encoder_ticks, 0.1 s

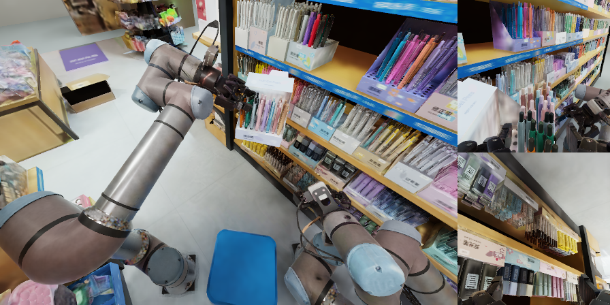R joints 126 -164 136 -113 -127 24, 151 -230 423, 86 -13 -50, 12 99 -5, 88. L joints 57 -97 80 -100 -155 241, 330 -33 662, -32 -87 -38, -94 35 0, 66. Camera -129 68 966, 65 -4 -76, -9 -100 -3
3486,183,3595,766,598,2322,88,2698,940,2958,912,282,4791,66

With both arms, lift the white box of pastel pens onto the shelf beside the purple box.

3486,183,3595,766,598,2322,88,2596,908,2936,705,399,4494,26
